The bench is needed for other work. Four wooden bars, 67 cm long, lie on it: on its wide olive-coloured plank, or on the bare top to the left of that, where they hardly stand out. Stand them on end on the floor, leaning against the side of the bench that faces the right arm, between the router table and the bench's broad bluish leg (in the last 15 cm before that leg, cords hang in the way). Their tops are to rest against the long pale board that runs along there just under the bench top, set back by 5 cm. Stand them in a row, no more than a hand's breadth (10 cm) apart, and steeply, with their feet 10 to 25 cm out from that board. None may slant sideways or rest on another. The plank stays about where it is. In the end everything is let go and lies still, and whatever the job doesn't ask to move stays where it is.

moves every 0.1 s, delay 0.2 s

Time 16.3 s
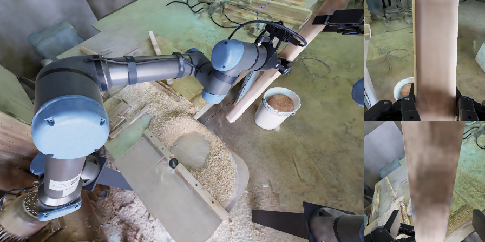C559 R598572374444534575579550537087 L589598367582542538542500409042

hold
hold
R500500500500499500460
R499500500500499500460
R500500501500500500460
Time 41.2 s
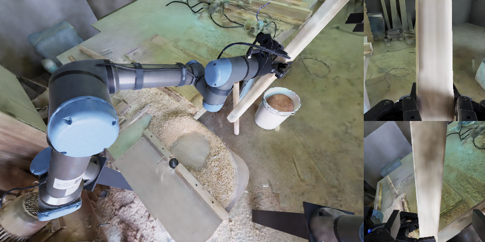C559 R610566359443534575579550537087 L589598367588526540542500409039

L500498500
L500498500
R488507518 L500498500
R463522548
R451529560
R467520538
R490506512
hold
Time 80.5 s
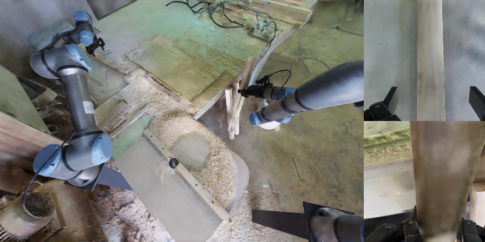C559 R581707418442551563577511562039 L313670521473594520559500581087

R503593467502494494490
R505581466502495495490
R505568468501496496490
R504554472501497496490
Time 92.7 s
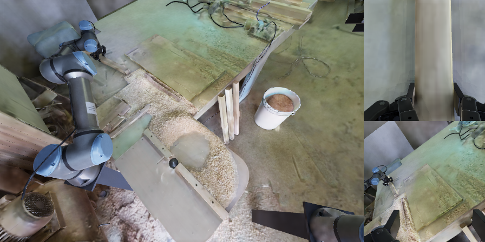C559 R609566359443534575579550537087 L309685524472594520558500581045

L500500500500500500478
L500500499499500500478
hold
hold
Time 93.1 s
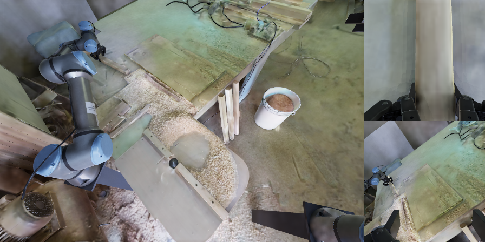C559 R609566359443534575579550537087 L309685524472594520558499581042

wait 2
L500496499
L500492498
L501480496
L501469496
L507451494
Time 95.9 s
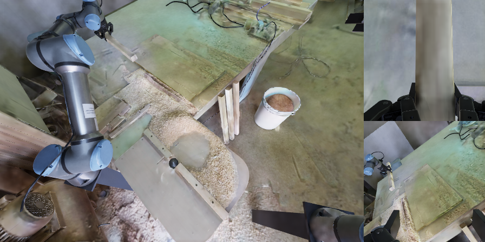C559 R609566359443534575579550537087 L361643527478590537577493564042

L623484498511521500490
L650478487514526500490
L635481487512523500490
L638478472513524500490
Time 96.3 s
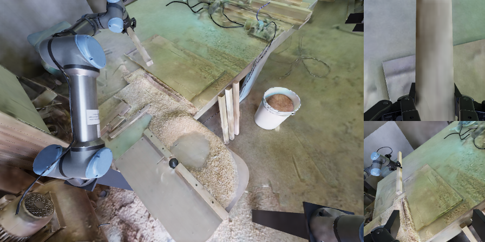C559 R609566359443534575579550537087 L412638528492583556592485535042

L658475453515528500490
L644478456513525499490
L639475441513524499490
L651470418516528498490
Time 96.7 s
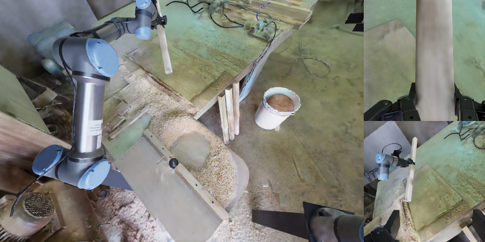C559 R609566359443534575579550537087 L468630513513572568598482500042

L636474424514526498490
L623472413514524497490
L627469391516526496490
L615473400514524497490
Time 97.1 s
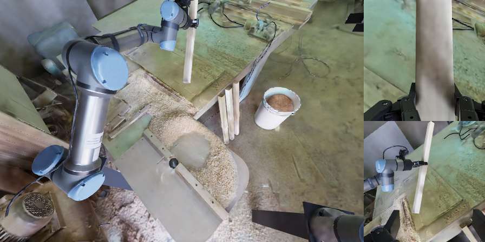C559 R609566359443534575579550537087 L509623490534560572594482471042

L596473396513522496490
L594471379515523495490
L584474389513521495490
L566474393512519495490
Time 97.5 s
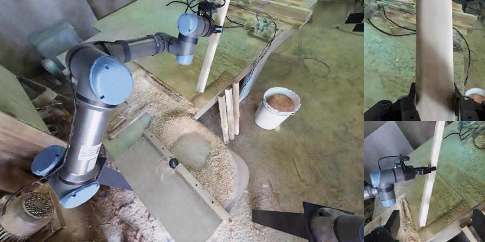C559 R609566359443534575579550537087 L554613445560544567578487438042

L560474385512519494490
L554477396511517495490
L538479408509515495490
L531480410509514495490
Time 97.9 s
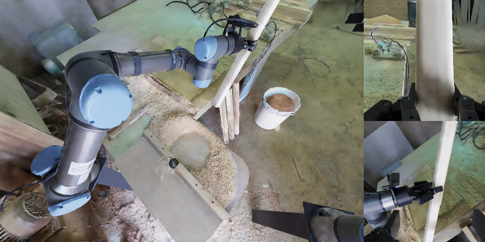C559 R609566359443534575579550537087 L578605404578530555559493420042

L536476386510517493490
L522481417508512495490
L511488450505507497490
L505492478503504498490
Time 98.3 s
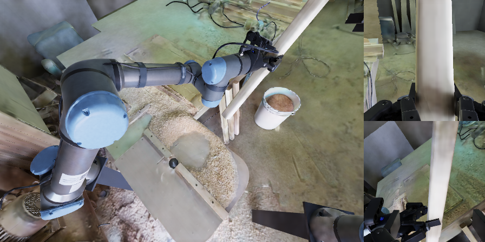C559 R609566359443534575579550537087 L588599372588520544545498411042

L501496495
L500497499
hold
hold
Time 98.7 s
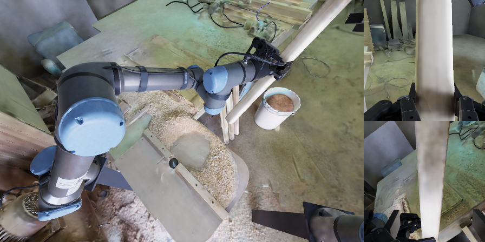C559 R609566359443534575579550537087 L589597367589517541542500409042

hold
R489507518
R465522549
R453529560
R467520538
R490505511
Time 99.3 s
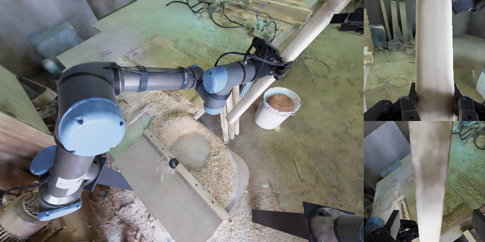C559 R603570369443534575579550537087 L589597367589517541542500409042

hold
hold
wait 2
R500499500500500500460
R500500500500500500460
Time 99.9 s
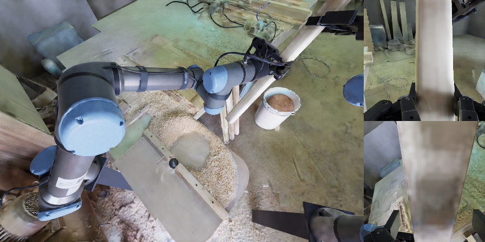C559 R597573375443534575579550537087 L589597367589517541542500409042

R500500500500500500460
R499500500500500500460
R499500500500500500463
R500500501500500500474
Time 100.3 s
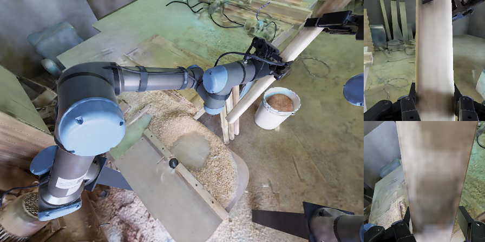C559 R597573375443534575578550537046 L589597367589517541542500409042

R500500501500500500481
R500500501500500500480
R500501500500500500480
hold
L500500499500500500540
L500500499500500500540
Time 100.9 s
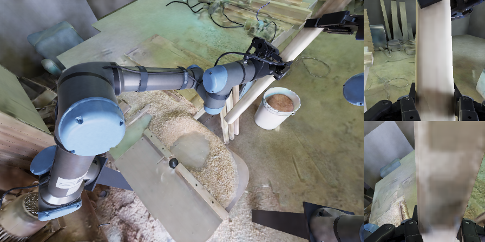C559 R597573376443534575578550537039 L589597367589517541542500409042

L500500499500500500540
L500502500499500501536
L497500499499500501524
L494497498500500501511
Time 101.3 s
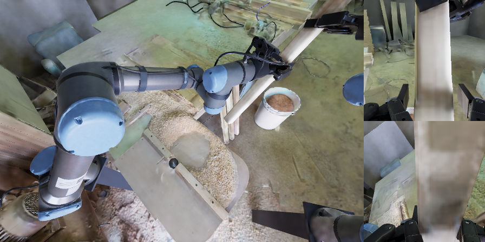C559 R597574376443534575578550537039 L589596367590517541542500409070

L487489494
L481483492
L471473492
L466468494
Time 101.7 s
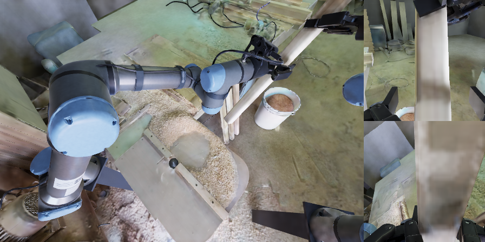C559 R597574376443534575578550537039 L586594365589517541542500409087

L463463500
L463463504
L464464509
L464464511
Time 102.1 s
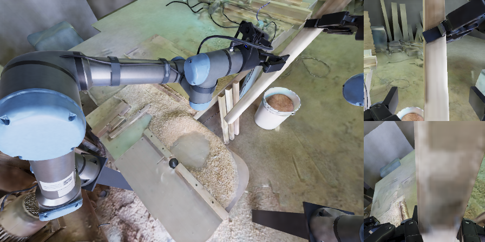C559 R597574376443534575578550537039 L574581363589517541542500409087

L465465513
L464464513
L477478508
L490492504
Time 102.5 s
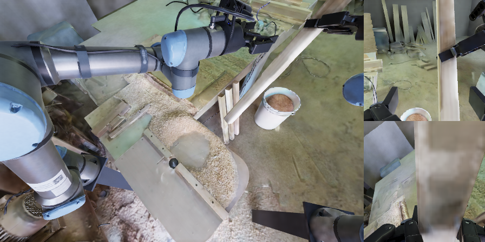C559 R597574376443534575578550537039 L559565368589517541542500409087

L501503501
L501504501
L501504501
L501504501
L501504501
L501504501
L500503501
hold
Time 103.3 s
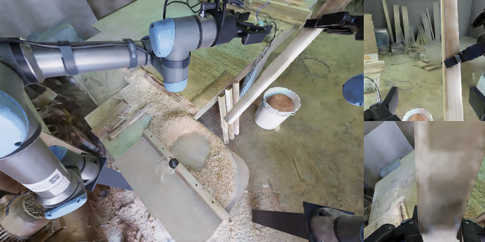C559 R597574376443534575578550537039 L556563369589517541542500409087

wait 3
R499501502
R497507508
R493515517500499498490
R489525526501498496490
R485534533501497495490
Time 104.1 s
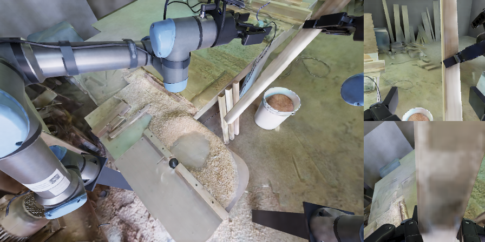C559 R596576378443534575579550537039 L556563369589517541542500409087

R482545539501497495490
R478555543501496494490
R476566545502495493490
R474577545502495492490
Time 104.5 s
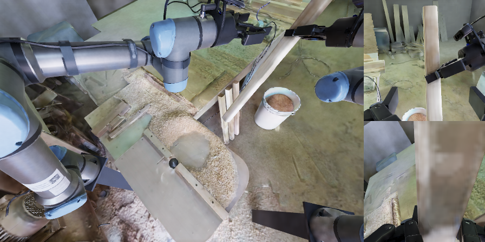C559 R591589389443537573580545540039 L556563369589517541542500409087

R472587543502495492490
R471597539502494491490
R471605533502493491490
R472614526502493491490
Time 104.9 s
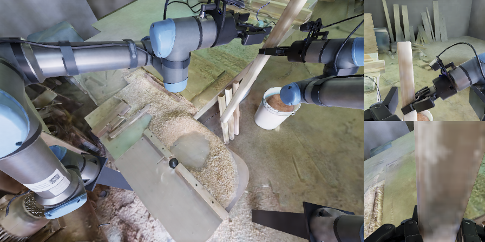C559 R581622407442541570581534547039 L556563369589517541542500409087

R473619517502494491490
R476623507503493491490
R479624497503493491490
R483624488503493491490
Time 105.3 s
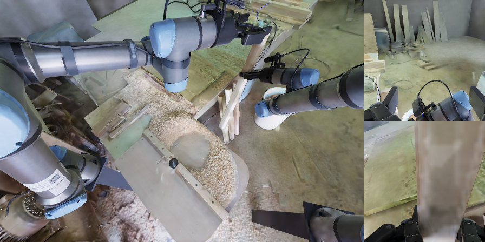C559 R572659414441546567581525554039 L556563369589517541542500409087

R486622479502493491490
R490616471502493491490
R494609465502493492490
R498600462502494493490
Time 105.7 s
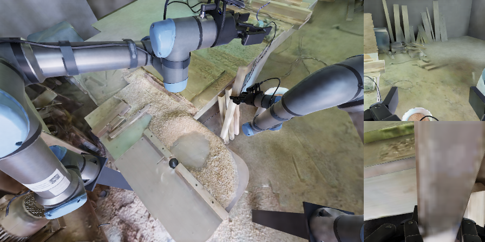C559 R566709408441551563577512562039 L556563369589517541542500409087

R501589460502495494490
R503577460502495494490
R504565463502495495490
R504552469501496496490
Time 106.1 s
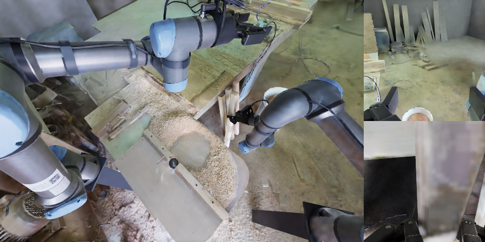C559 R566743393441554560573504568039 L556563369589517541542500409087

R503538476500497497490
R501522484
R501509493
R499502498
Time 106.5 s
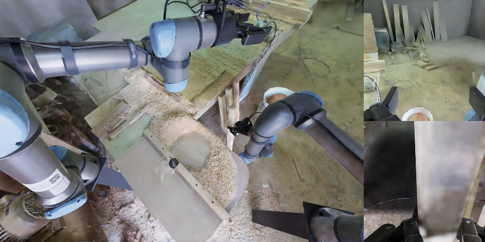C559 R568757385441556558571501571039 L556563369589517541542500409087

hold
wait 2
R494505507
R479514524499500498490
R460523543497500497490
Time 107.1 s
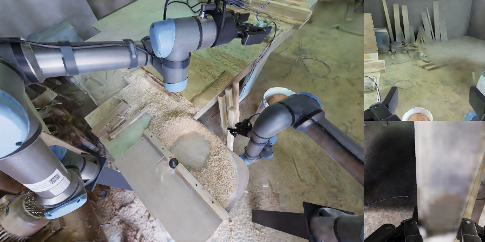C559 R567759384441556558571500571039 L556563369589517541542500409087

R446525554496500496490
R446520550497500497490
R461512535498500498490
R481506516
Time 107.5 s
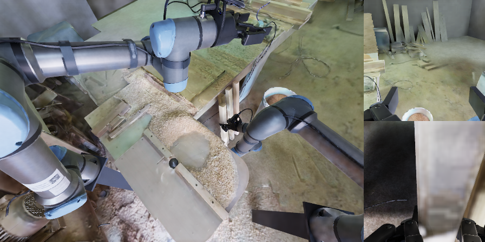C559 R550767401444561556571500571039 L556563369589517541542500409087

R496503503
hold
hold
hold
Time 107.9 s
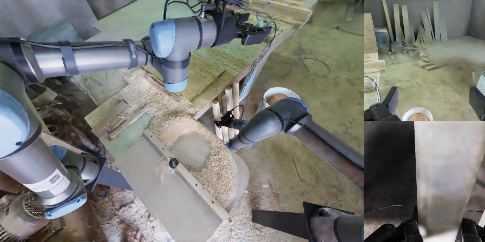C559 R546768405444561556571500571039 L556563369589517541542500409087

R500501500
R499501501
R498502501
R498502501
R499502501
R499502502
R498502502
R499502502
